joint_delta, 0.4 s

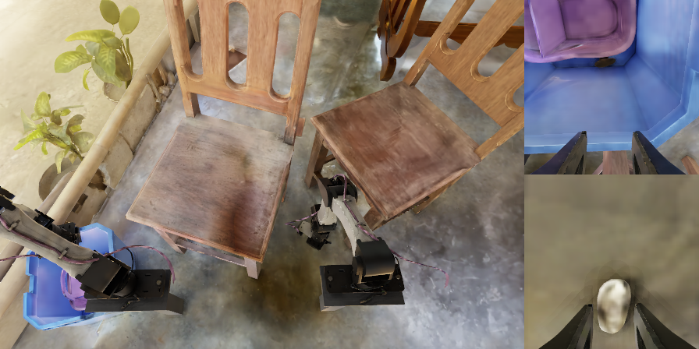R joints 5 210 105 15 1 -51, 245 -289 17, 1 -1 -100, 83 -56 1, 27. L joints 60 134 51 -5 1 -44, 153 569 354, 4 2 -100, 97 24 4, 30. Camera -134 -44 1367, 47 -1 -88, -2 -100 0

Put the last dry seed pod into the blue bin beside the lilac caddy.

R507500504496500523501 L500500500500500500501
